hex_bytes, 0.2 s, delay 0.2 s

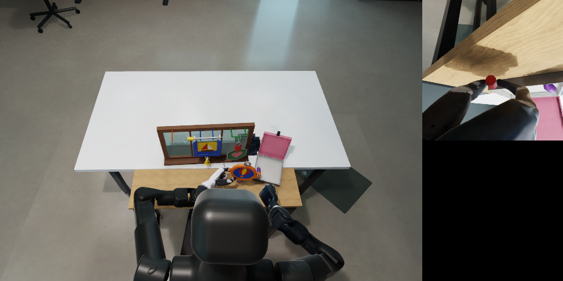R 311 1178 471, 47 72 51, -74 0 67, 12, tips 1 93 167, 1 130 179, -12 97 120, -32 101 120, -51 103 118. L 133 1086 523, 99 14 -8, 5 18 98, 12, tips -13 114 154, -13 154 160, 5 116 106, 20 117 104, 41 119 104. Camera 1200, 1 83 56, 100 -1 0

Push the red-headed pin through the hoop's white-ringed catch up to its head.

7E78567406A283791FFFF80080080080080080080080080080080080080080080071D8067EA95A793863FFF800800800800800800800800800800800800800800800
